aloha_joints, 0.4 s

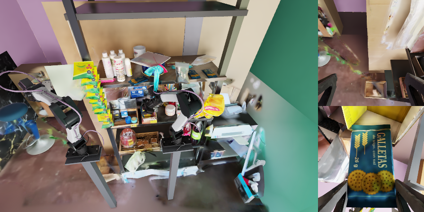R joints 30 70 39 -21 -25 115, 235 -92 529, 27 65 -71, -90 -8 -42, 60. L joints 50 67 68 -49 41 34, 273 470 692, 83 -2 -56, -1 -100 3, 90. Camera -606 -110 1281, 75 -10 -65, -13 -99 0
[0.879, 1.173, 1.195, -0.858, 0.710, 0.588, 1.00, 0.523, 1.223, 0.687, -0.363, -0.439, 2.012, 0.66]

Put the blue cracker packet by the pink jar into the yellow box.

[0.879, 1.173, 1.195, -0.858, 0.710, 0.588, 1.00, 0.511, 1.234, 0.687, -0.386, -0.447, 2.000, 0.65]
